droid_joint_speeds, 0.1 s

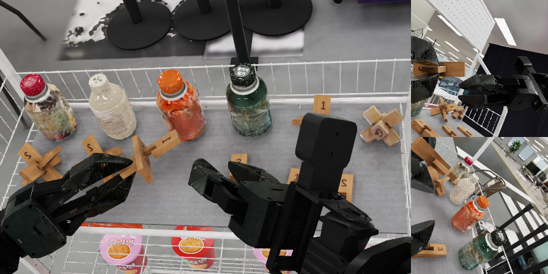R joints -12 -38 34 -107 -82 24 -15, 525 -47 138, 68 61 -41, 30 -74 -60, 42. L joints -45 40 -87 -56 -25 -48 45, 506 70 160, 49 -85 18, -28 -35 -90, 8. Camera 151 -202 733, 56 24 -79, 14 -97 -19

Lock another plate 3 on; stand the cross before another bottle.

[0.02, 0.27, -0.02, -0.14, 0.41, 0.26, -0.69, 0.55, -0.03, -0.05, -0.13, 0.29, 0.89, -0.58, -0.76, 1.00]
